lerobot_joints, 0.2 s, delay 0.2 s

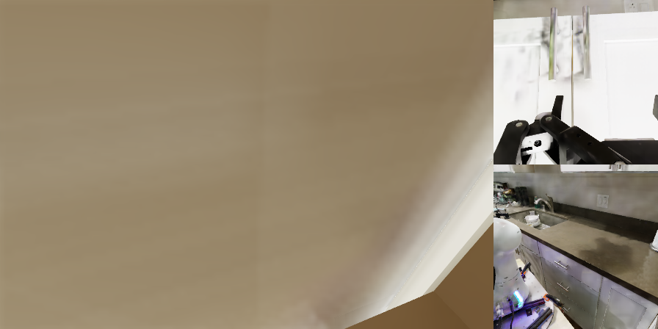R joints 24 -32 -18 -111 -12 137 4, 555 -9 625, 82 7 -57, -9 100 0, 87. Camera 294 -947 997, 14 81 -58, 99 -17 0
{"j1.pos": 23.7, "j2.pos": -31.8, "j3.pos": -18.4, "j4.pos": -111.4, "j5.pos": -11.7, "j6.pos": 136.7, "j7.pos": 3.9, "grip.pos": 100}

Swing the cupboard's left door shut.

{"done": true}
